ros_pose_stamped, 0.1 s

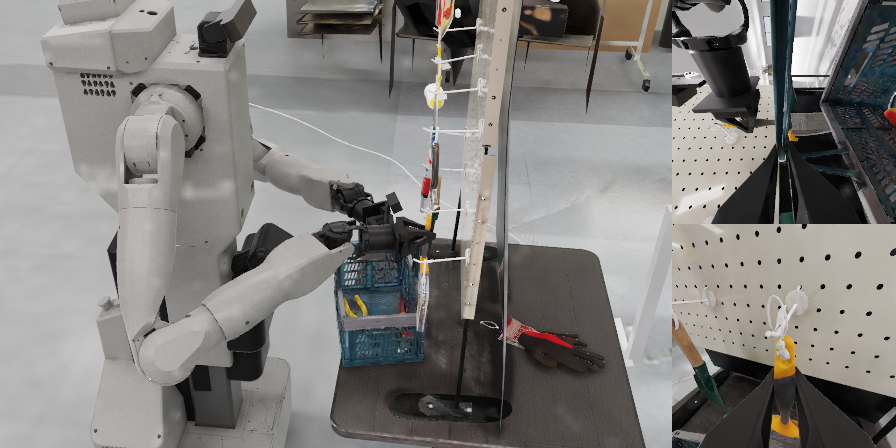R 581 -144 331, 96 29 -3, 29 -96 1, 21. L 497 -72 256, 55 -84 -1, -1 0 -100, 12. Camera 523 -1534 1299, -9 82 -56, 99 11 0
right_pose: {position: {x: 0.5810, y: -0.1445, z: 0.3308}, orientation: {x: -0.711, y: -0.107, z: -0.688, w: 0.098}}
right_gripper: {position: 0.0208}
left_pose: {position: {x: 0.4969, y: -0.0715, z: 0.2565}, orientation: {x: -0.203, y: 0.680, z: -0.675, w: 0.200}}
left_gripper: {position: 0.0117}

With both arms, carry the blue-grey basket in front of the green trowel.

right_pose: {position: {x: 0.5839, y: -0.1458, z: 0.3330}, orientation: {x: -0.695, y: -0.101, z: -0.705, w: 0.097}}
right_gripper: {position: 0.0000}
left_gripper: {position: 0.0000}
